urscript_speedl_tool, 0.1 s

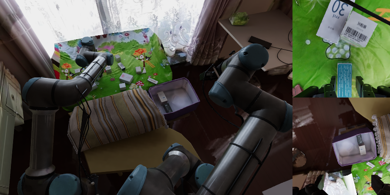R 296 622 527, -2 88 48, -100 1 -6, 88. L -378 1021 916, 0 100 0, -87 0 50, 41. Camera 1179, -1 82 57, 100 1 0

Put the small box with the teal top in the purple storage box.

speedl(in_tool([0.000, 0.000, 0.000, 0.00, 0.00, 0.00]), a=5) # right
rq_move(0) # right
speedl(in_tool([0.000, 0.000, 0.008, -0.01, -0.02, -0.04]), a=5) # left
rq_move(188) # left
